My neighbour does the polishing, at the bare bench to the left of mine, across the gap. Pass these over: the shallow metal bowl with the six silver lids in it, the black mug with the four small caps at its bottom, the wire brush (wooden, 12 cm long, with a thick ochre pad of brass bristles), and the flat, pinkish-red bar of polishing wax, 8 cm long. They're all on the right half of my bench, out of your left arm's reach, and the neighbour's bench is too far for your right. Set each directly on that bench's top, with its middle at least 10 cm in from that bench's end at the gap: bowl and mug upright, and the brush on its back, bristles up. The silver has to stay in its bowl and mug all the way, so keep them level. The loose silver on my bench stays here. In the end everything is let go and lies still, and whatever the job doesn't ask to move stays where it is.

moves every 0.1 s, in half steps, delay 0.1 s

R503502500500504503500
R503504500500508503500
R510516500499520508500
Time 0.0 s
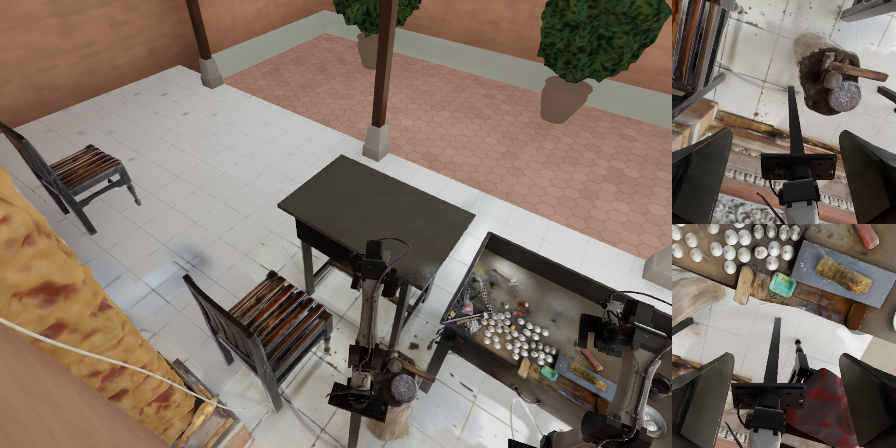C546 R700771377515587547595499470087 L532773429515589544595499469087

R518526501498532514500
R528538502497542520500
R537542503497550520500
R541548505498552521500
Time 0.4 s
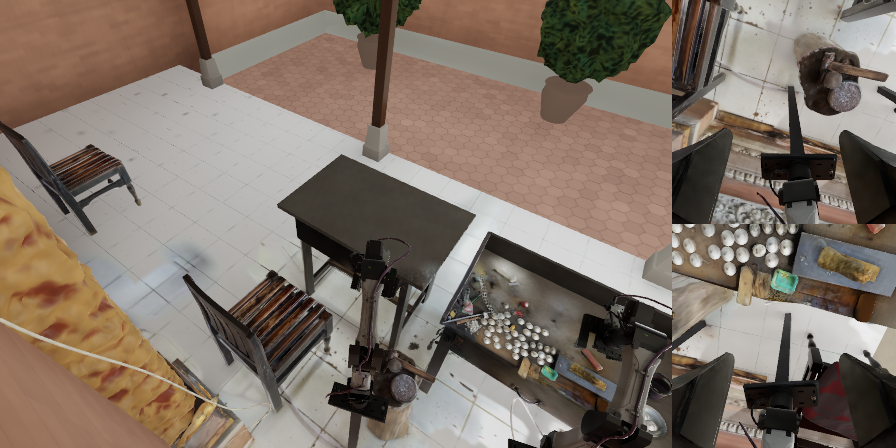C546 R702775376516589544591505458087 L532773429515589544595499469087

R542548506500554520500
R542548506499556518494
R543548508500556517494
R543550508499556516490
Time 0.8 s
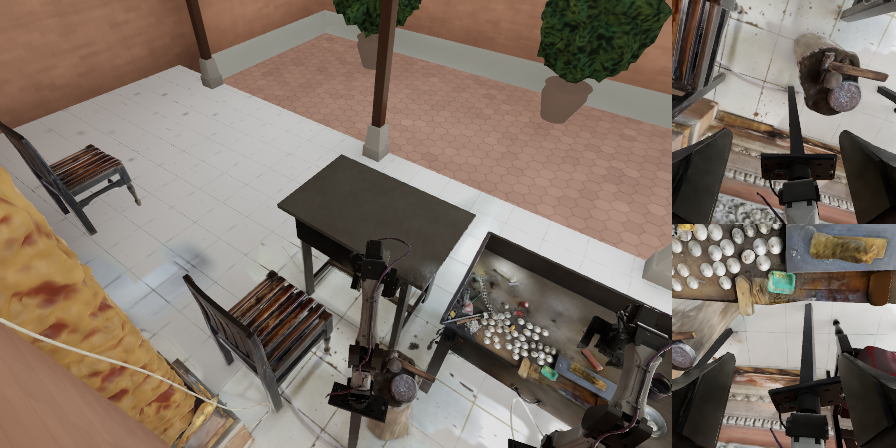C546 R707782376516591538577512437083 L532773429515589544595499469087

R545550504499558516493
R545550504499558516489
R547552503499558516493
R547554503498558514490
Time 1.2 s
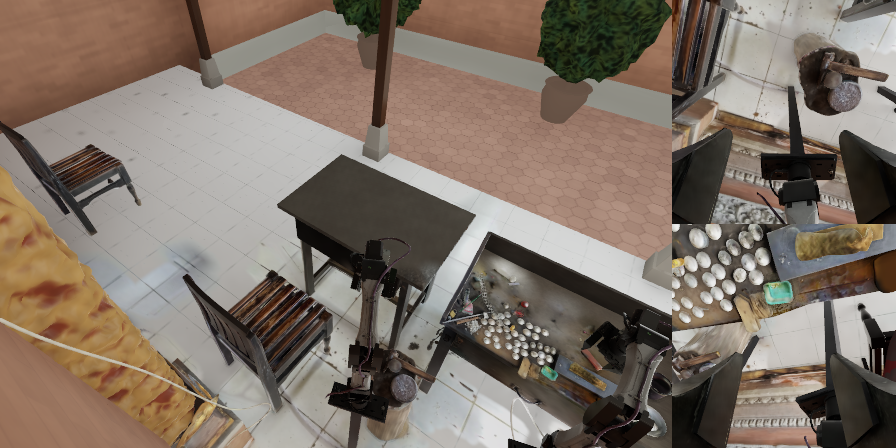C546 R714791377517593531554517417069 L532773429515589544595499469087

R547554503498558514494
R545554504498558514500
R546554501498558514500
R544556500497560512500
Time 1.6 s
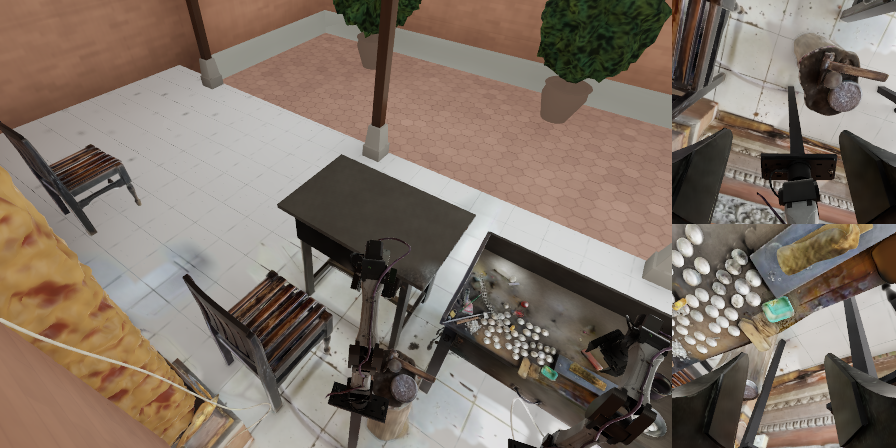C546 R719799377518595526532519407063 L532773429515589544595499469087

R544556500497560512500
R543556498497560512500
R543558498495560511500
R542558496495560511500
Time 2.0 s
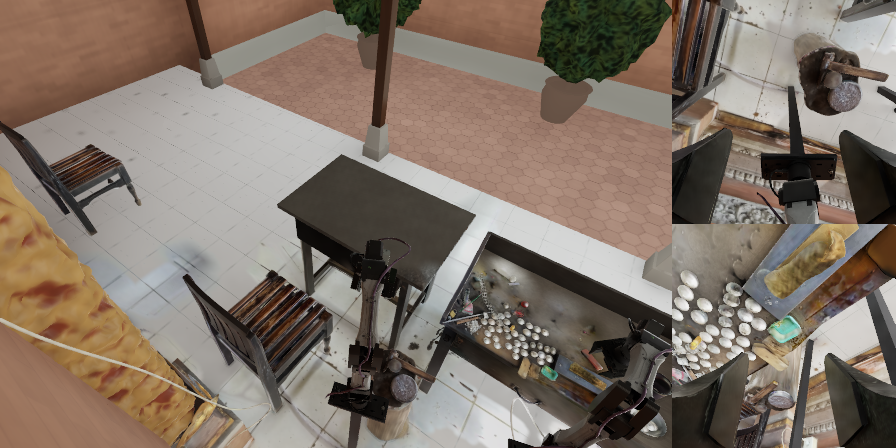C546 R725807378517596520506519402063 L532773429515589544595499469087

R542558496495560511500
R541558495495562511500
R540560493494562509500
R527544493493546508500
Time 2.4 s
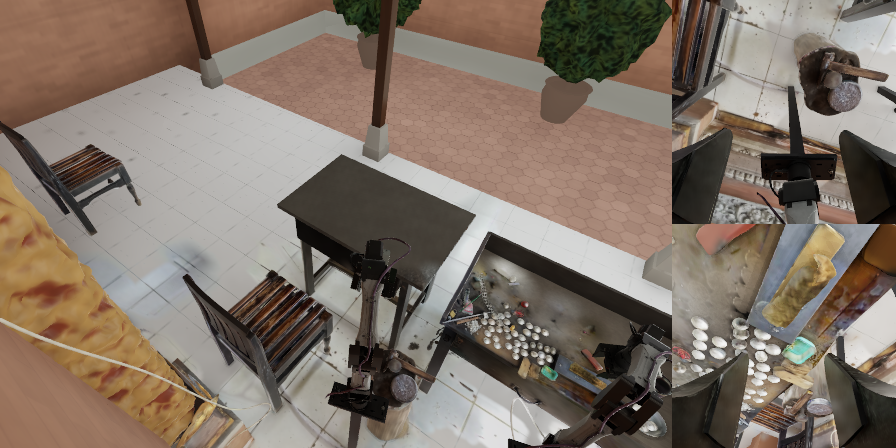C546 R731816378517598513475517405063 L532773429515589544595499469087

R524542492495542506500
R521538492495540506500
R522540489493540508500
R515534487492532506500
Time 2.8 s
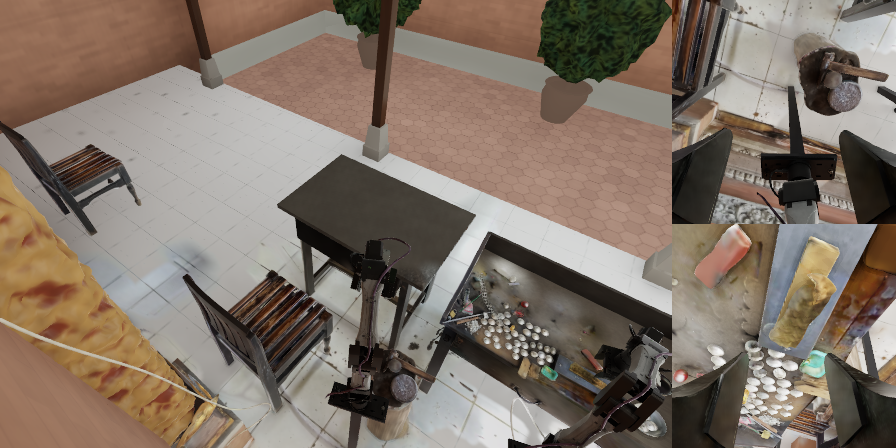C546 R733820379516598511461517410063 L532773429515589544595499469087

R512532486492528506500
R509528486494526505500
R509530486492526506500
R508532484492526506500
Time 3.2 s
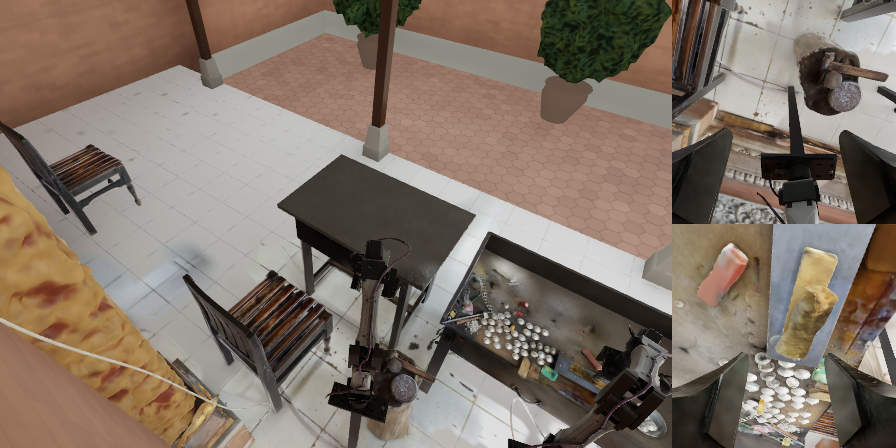C546 R735823379516598509451516415063 L532773429515589544595499469087

R508532484492526506500
R507530482492524506500
R507528482492524506500
R505524484491518504500
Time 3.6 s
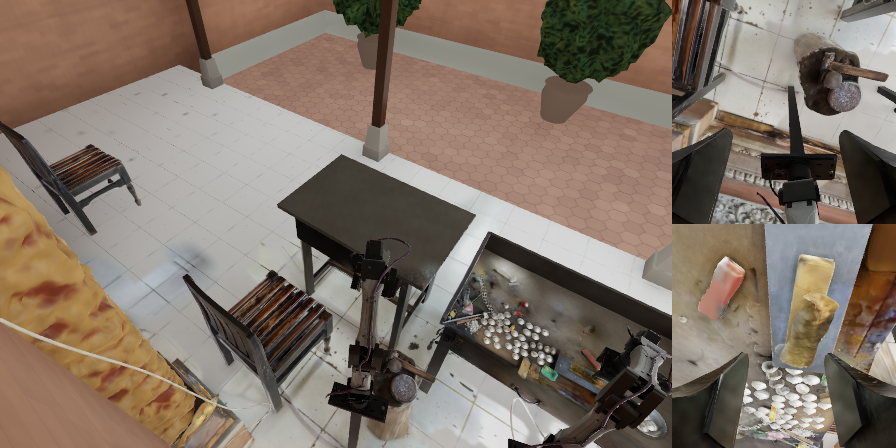C546 R736826380515599507443515419063 L532773429515589544595499469087

R503520483491514504500
R501518482491510504500
R500516483491508504500
R500516483491506504500
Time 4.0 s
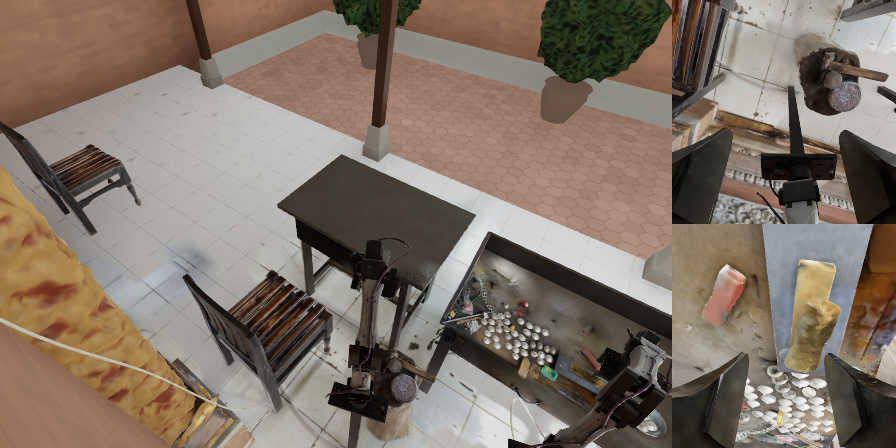C546 R737827380516599506440515422063 L532773429515589544595499469087

R500516483491506504500
R498512484494506505500
R497506485495504504500
R495502489
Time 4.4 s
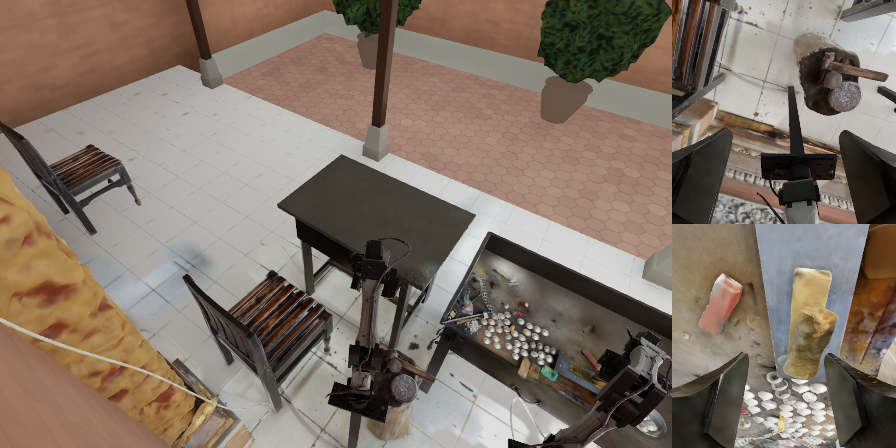C546 R737828379516599504438513423063 L532773429515589544595499469087

R491502491
R491502494
R492500496
R495500496
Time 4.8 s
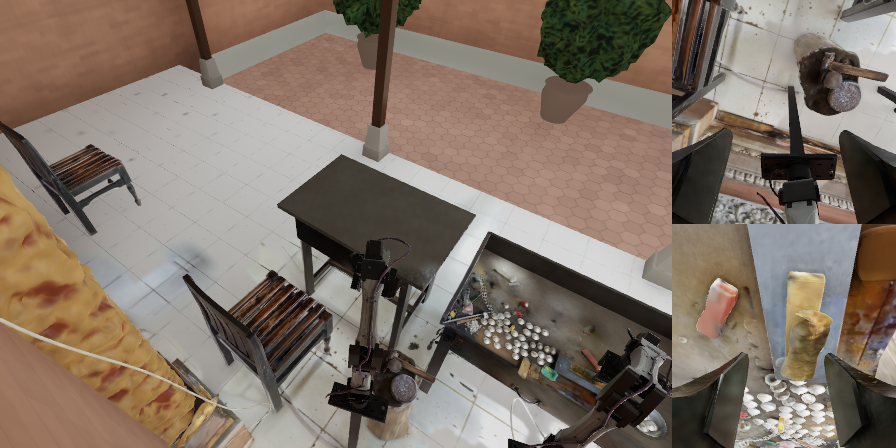C546 R737829378515599503437512423063 L532773429515589544595499469087

hold
hold
hold
hold
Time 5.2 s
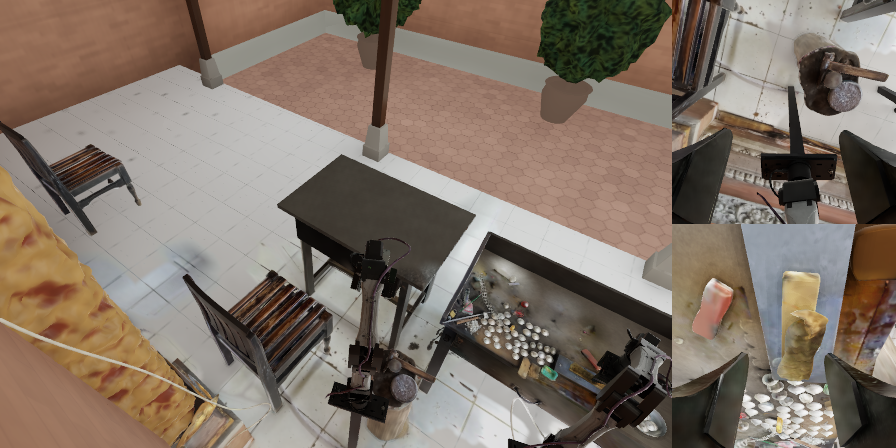C546 R737829377514599502437510423063 L532773429515589544595499469087

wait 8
R500504503500502500500
R500512503498502501500
R496524501495502504500
R493532500494504505500
R493534500494504505500
R494536502492502506500
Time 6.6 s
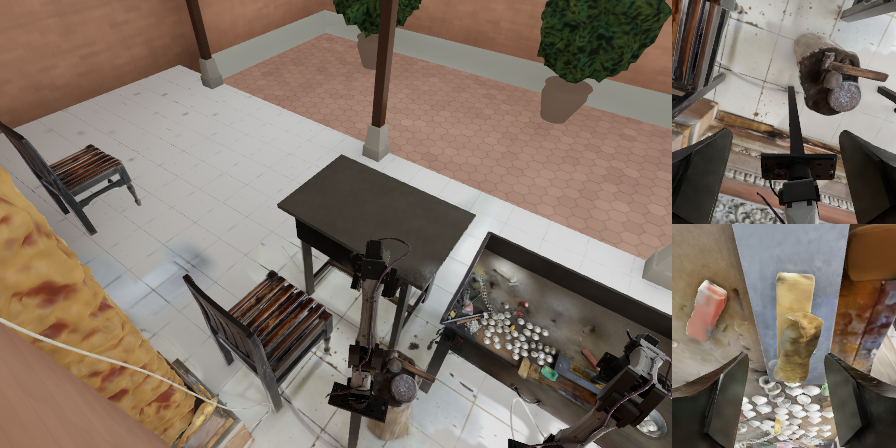C546 R736830377512599501436508423063 L532773429515589544595499469087

R497534502494502505500
R500530503495502504500
R500528503495502504500
R501528504494502502500
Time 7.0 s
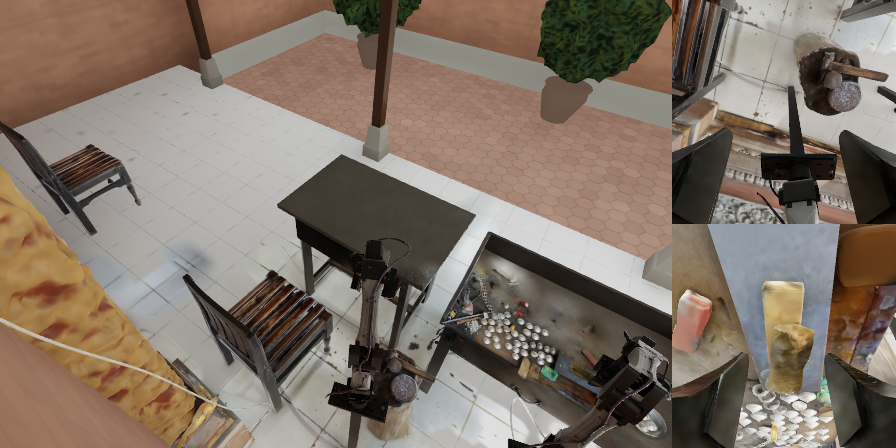C546 R735834376509600498436504423063 L532773429515589544595499469087

R502528506494502502500
R502528506
R502526506497502502500
R502520506
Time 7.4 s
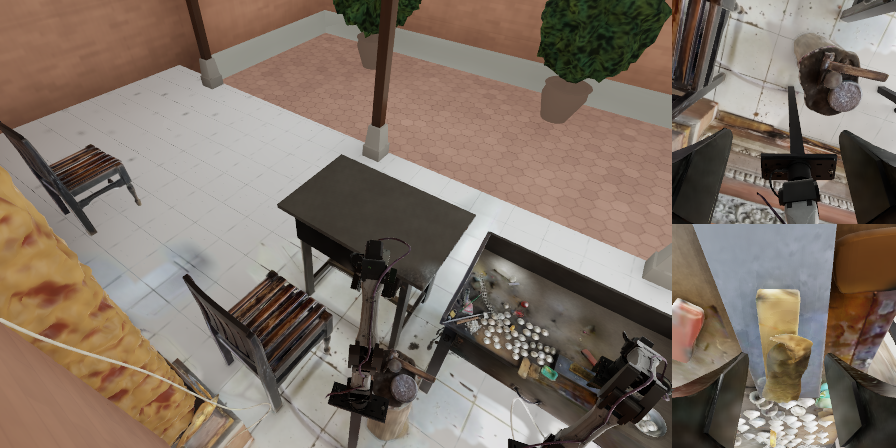C546 R734836375507600496435501424063 L532773429515589544595499469087

R503518508
R503516508
R503514508
R501514509
R501514509
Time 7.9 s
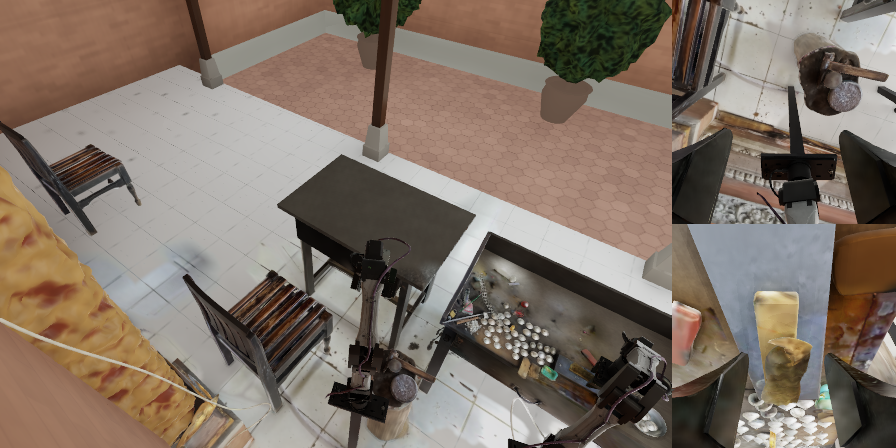C546 R734837375507600495435501424063 L532773429515589544595499469087

R503512508
R503508508
R502502506
R501500504
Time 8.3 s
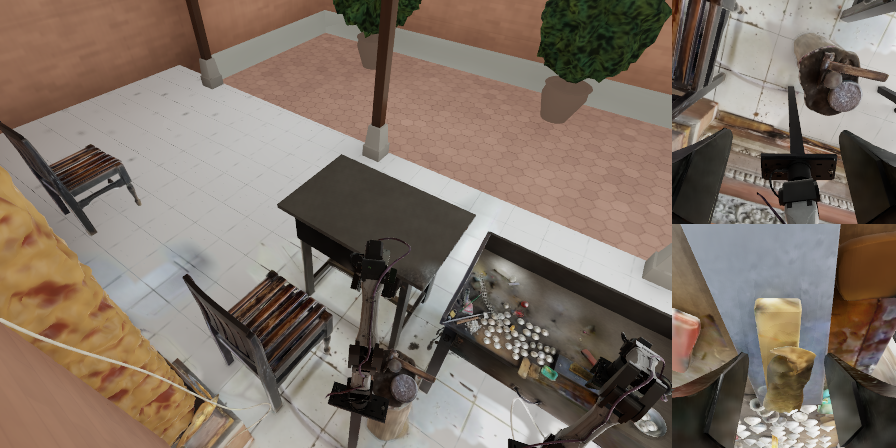C546 R735839375506600495434501424063 L532773429515589544595499469087

hold
hold
hold
hold
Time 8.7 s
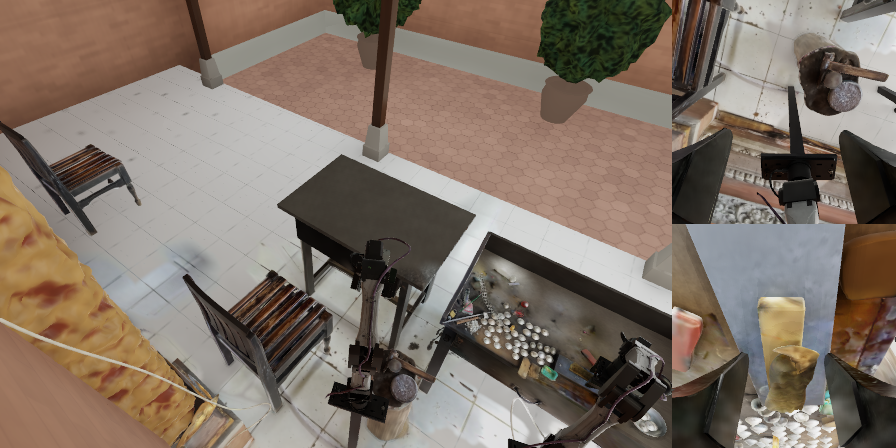C546 R735839376507600495435501424063 L532773429515589544595499469087

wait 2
R500500500500500500460
R500500500500500500460
R500500500500498500460
R500500500500498500465
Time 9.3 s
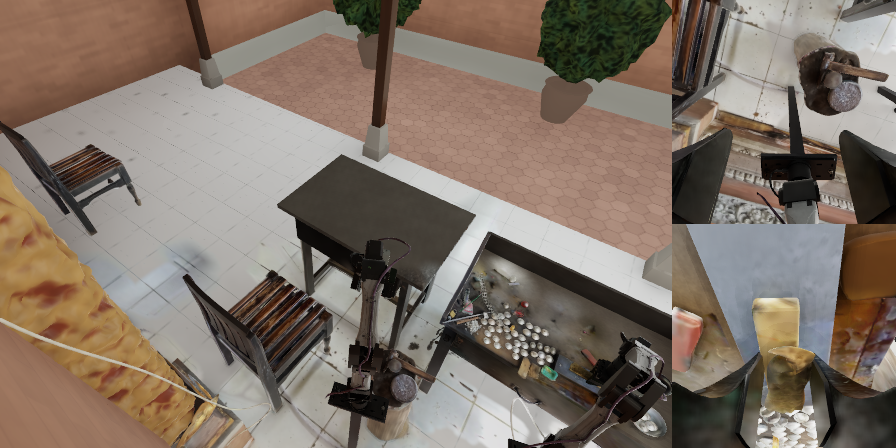C546 R735839376507600495435501424036 L532773429515589544595499469087

R500500500500498500465
R500500500500500500465
L504502499500504500500
L512502499503506500500
R500494500 L530508498504514499500
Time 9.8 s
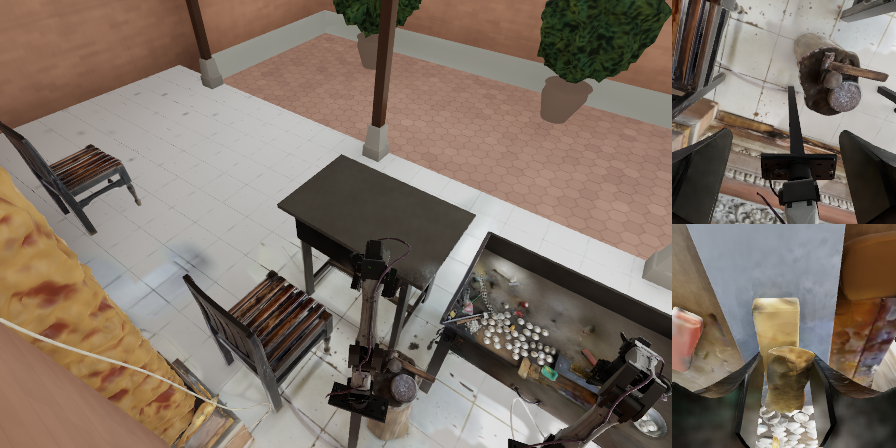C546 R735839376507600495435501424036 L532773429515589543595499469087

R498488501 L550510498507524500500
R486466508503494500490 L566506499513530501500
R472444516505488504490 L572500500519530499500
R450432529508482504490 L566496499520528497500
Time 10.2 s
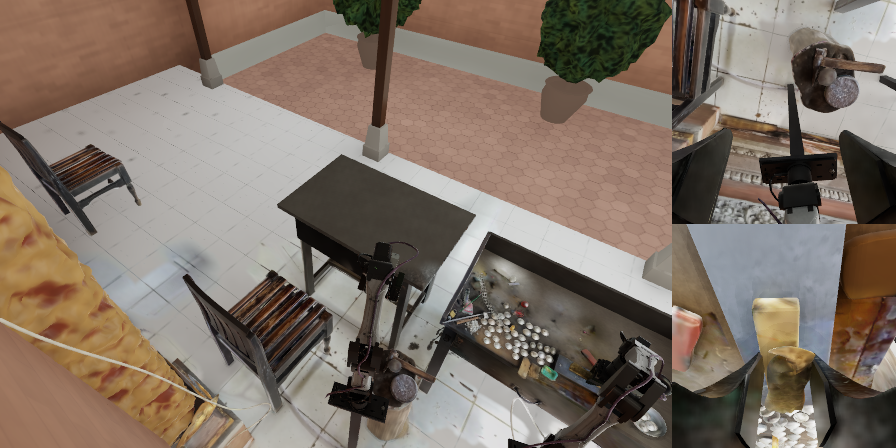C546 R734839376507600495435500424036 L540777428519589540591499458087

R437420539512478503490 L560496501519524496500
R426416542518478504490 L552494504518520497500
R423414544521478505490 L552496504516520498494
R420420543521480505490 L552496504516520498494
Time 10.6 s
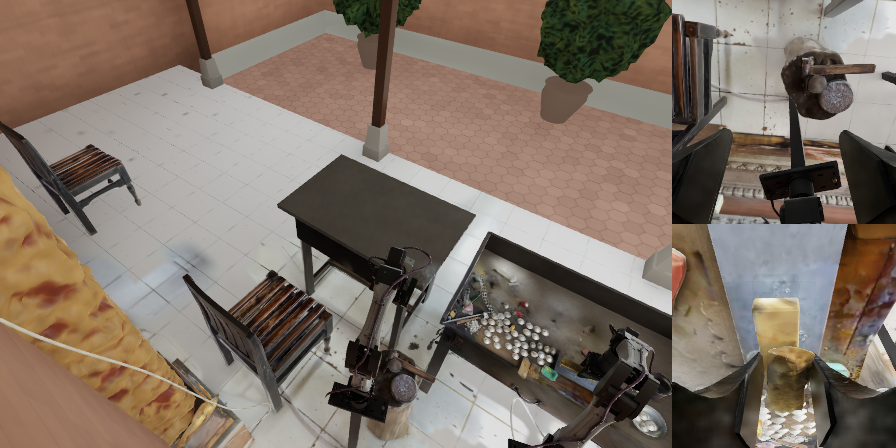C546 R725834382506600497443500418036 L550779427526587541584500446086

R416430544519480509490 L554498503515520497500
R435444530515486507490 L535494504515514497500
R435446530516488508490 L539494506515514497493
R432444532516490508490 L546494506515516497493
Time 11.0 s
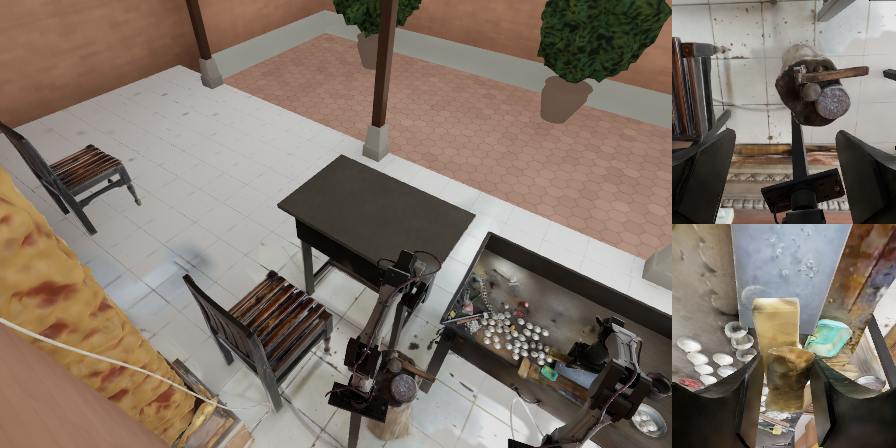C546 R715829388504600502453503412036 L558781427530586541579501439080

R418440540517486510490 L558498502516522495495
R434444531516492508490 L544496503513516498500
R435444533516492508490 L546500506513516498493
R434440536519492509490 L553498508515520497493
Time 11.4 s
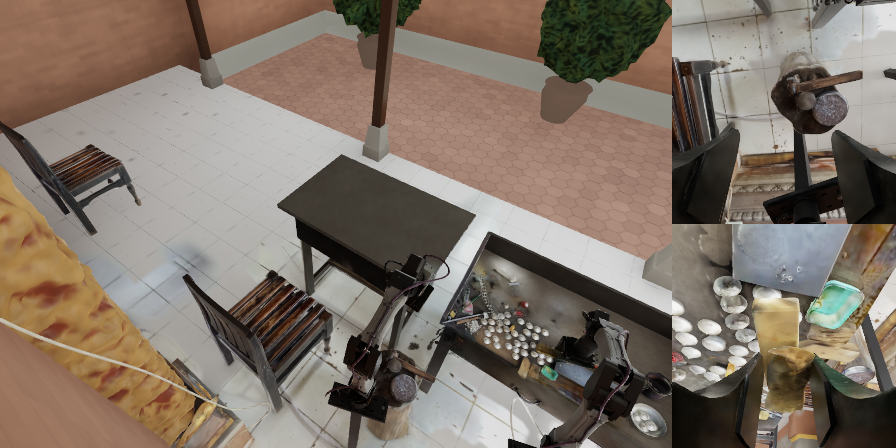C546 R705827393501600505461504408036 L565782426535584541573503432073

R420438543520488510490 L566506506515524497500
R436438537519492509490 L550506508512518499500
R437436539519492509490 L555510511512520499494
R435436540519492509490 L562514514512522499494
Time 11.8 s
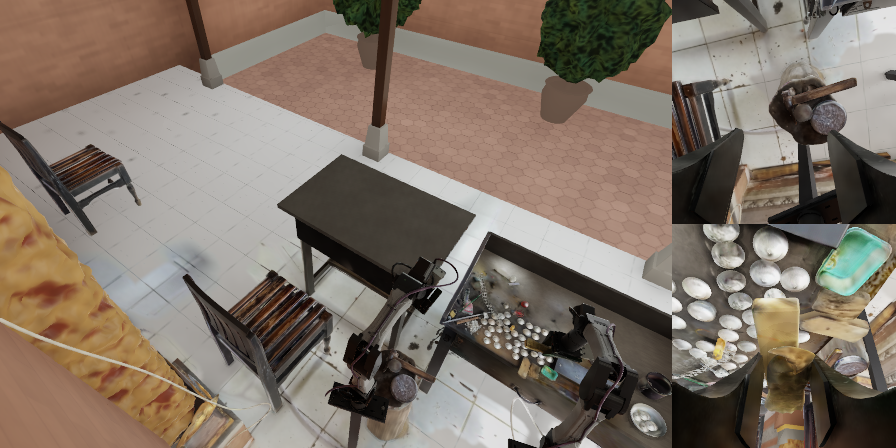C546 R695826398497600507468506406036 L573783425541581541566505425067

R421436548518488511490 L576520509513526498500
R436442537517492513490 L559514509510520497500
R436446537515492514490 L560512511512520496500
R433452537513492515490 L565510512514522495500
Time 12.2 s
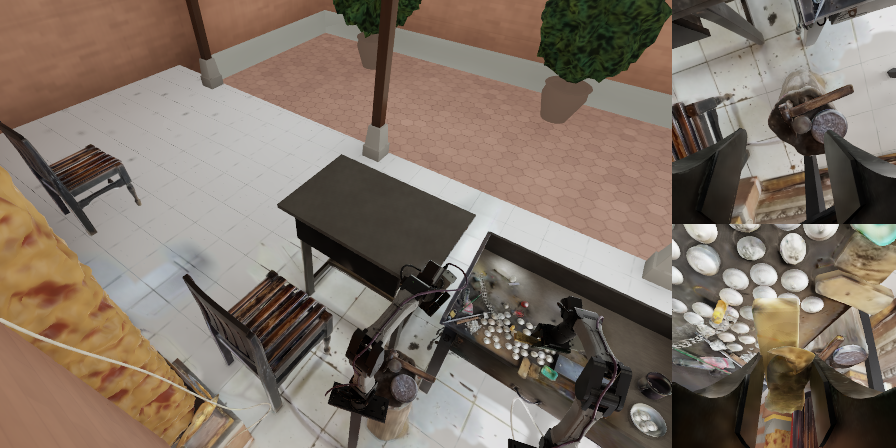C546 R685822404495599512475510404036 L582786425545580540558507419063

R420452546513488515490 L582516507514528495500
R433462537511490515490 L563514508510522497500
R434470536506492515490 L563514508510522497500
R433472537505492516490 L568512508512524496500
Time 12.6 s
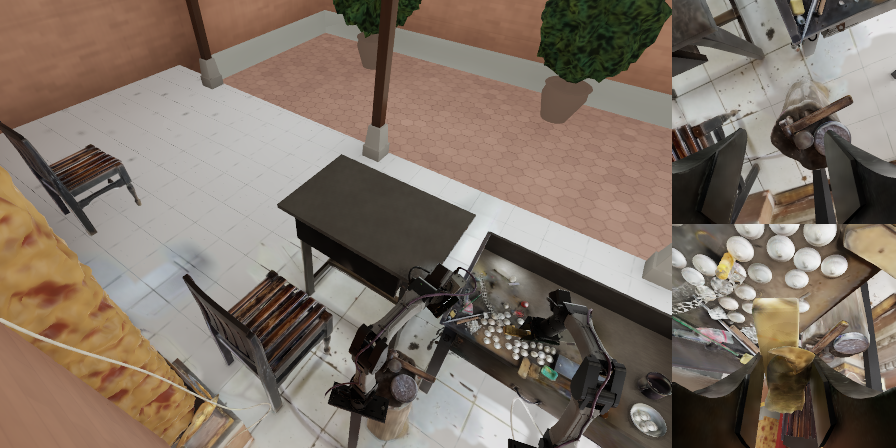C546 R675819410491598516482514403036 L591788426549578538550511414063

R420468546507488517490 L584516503512528493500
R433468534507490517490 L567512503511522495500
R434468531507490517490 L571512505511524492500
R433468534506490518490 L578512505511528492500
